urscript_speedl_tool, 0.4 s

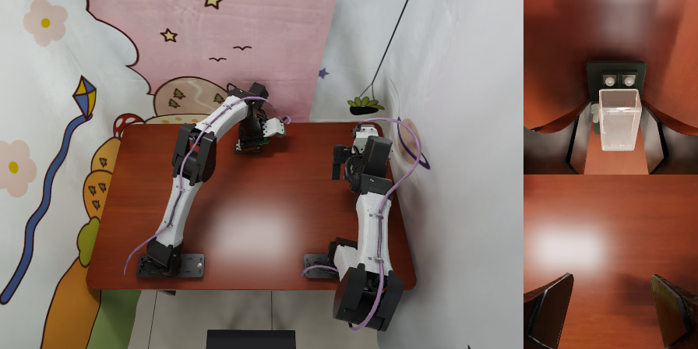R 251 824 445, 1 66 75, 100 0 -1, 82. L -66 953 607, 19 98 0, 6 -1 -100, 48. Camera 970, -2 89 46, 100 2 0

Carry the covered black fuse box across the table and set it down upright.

speedl(in_tool([0.000, 0.000, 0.000, 0.00, 0.00, 0.00]), a=5) # right
rq_move(13) # right
speedl(in_tool([-0.064, 0.036, -0.039, 0.05, 0.03, 0.07]), a=5) # left
rq_move(148) # left
